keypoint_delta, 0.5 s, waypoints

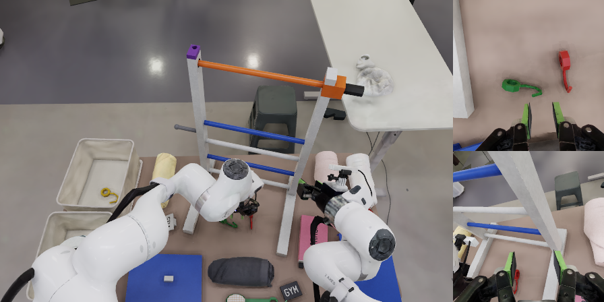R 251 949 500, -25 59 77, 95 30 8, 55. L 33 1130 475, 3 100 6, 99 -3 -11, 32. Camera 1233, 0 84 55, 100 0 0

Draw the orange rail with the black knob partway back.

R502468498502473518504494507 L561500503489503490497500479
